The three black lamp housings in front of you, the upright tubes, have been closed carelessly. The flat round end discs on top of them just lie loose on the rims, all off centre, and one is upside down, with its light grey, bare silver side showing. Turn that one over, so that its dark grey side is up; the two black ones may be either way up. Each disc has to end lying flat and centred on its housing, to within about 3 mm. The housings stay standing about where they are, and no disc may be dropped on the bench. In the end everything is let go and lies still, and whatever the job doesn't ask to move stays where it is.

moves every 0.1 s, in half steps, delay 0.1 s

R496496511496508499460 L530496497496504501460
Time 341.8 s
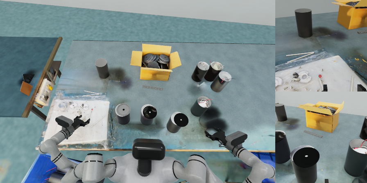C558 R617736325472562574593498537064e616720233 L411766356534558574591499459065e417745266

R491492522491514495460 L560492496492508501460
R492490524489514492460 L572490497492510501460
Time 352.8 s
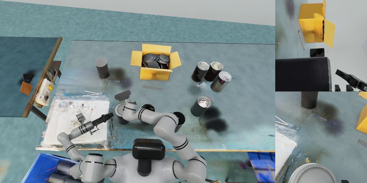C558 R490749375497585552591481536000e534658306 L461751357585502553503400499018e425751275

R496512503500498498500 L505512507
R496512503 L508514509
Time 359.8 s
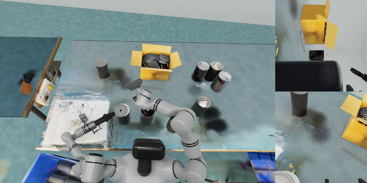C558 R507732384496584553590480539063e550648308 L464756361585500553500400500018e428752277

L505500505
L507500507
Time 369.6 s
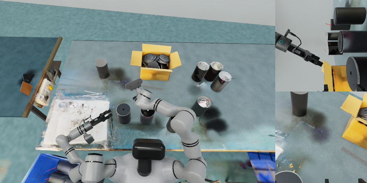C558 R507732384496584553590480539063e550648308 L460744357583500556500600500063e424750271

hold
hold
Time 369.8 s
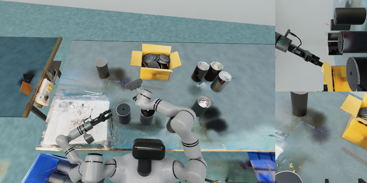C558 R507732384496584553590480539063e550648308 L460744357583500556500600500064e424750271

hold
hold
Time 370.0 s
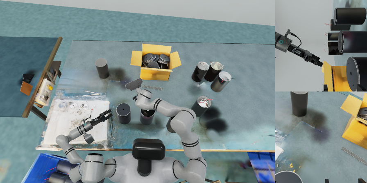C558 R507732384496584553590480539063e550648308 L460744357583500556500600500064e424750271

hold
hold
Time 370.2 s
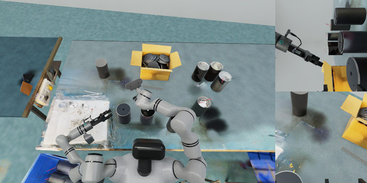C558 R507732384496584553590480539063e550648308 L460744357583500556500600500064e424750271

hold
hold
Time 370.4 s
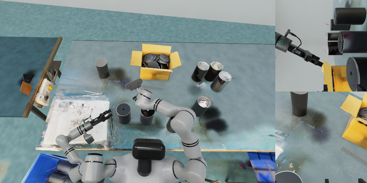C558 R507732384496584553590480539063e550648308 L460744357583501556500600500064e424750271

hold
hold
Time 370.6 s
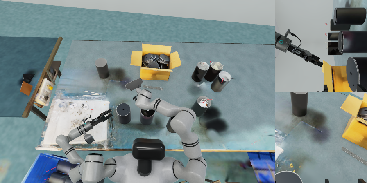C558 R507732384496584553590480539063e550648308 L460744357583501556500600500064e424750271

hold
hold
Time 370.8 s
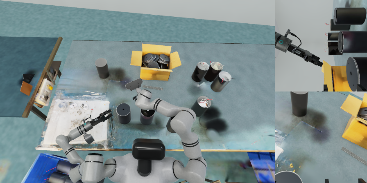C558 R507732384496584553590480539063e550648308 L460744357583501556500600500064e424750271

hold
hold
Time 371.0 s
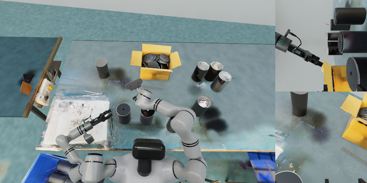C558 R507732384496584553590480539063e550648308 L460744357583501556500600500064e424750271

done
